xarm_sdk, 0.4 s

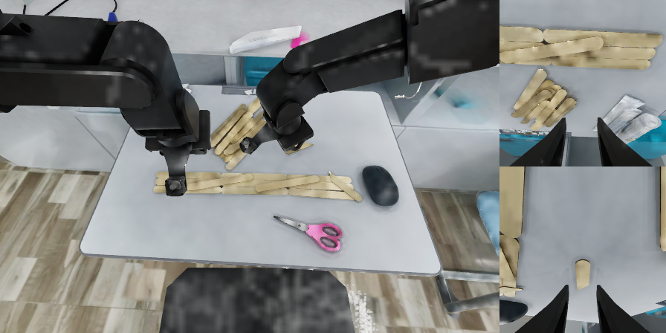R 532 -78 36, 15 -33 -93, 91 40 0, 29. L 475 140 99, 32 0 -95, -3 100 -1, 32. Base. Camera 217 26 461, 50 0 -86, 0 -100 0
right.set_servo_cartesian([532.5, -78.0, 36.1, 179.9, 21.0, 113.8])
right.set_gripper_position(247)
left.set_servo_cartesian([475.0, 140.3, 98.8, -179.3, 18.4, -177.8])
left.set_gripper_position(275)
base.move(0.0, 0.0, 0.0)

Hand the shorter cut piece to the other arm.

right.set_servo_cartesian([532.0, -78.2, 33.9, 179.9, 21.0, 113.8])
right.set_gripper_position(258)
left.set_servo_cartesian([472.8, 139.5, 106.5, -180.1, 22.7, -191.6])
left.set_gripper_position(290)
